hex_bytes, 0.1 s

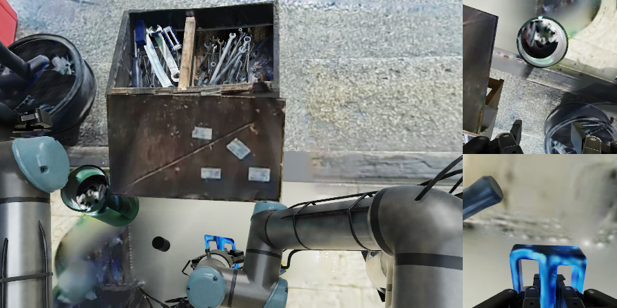R -159 1039 119, -5 94 32, -99 0 -14, 20. L -498 656 332, -8 94 33, -98 0 -21, 61. Camera 1064, -12 93 36, 99 13 0

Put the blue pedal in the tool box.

7FC8027F3800800800FF68008008008008008004A2
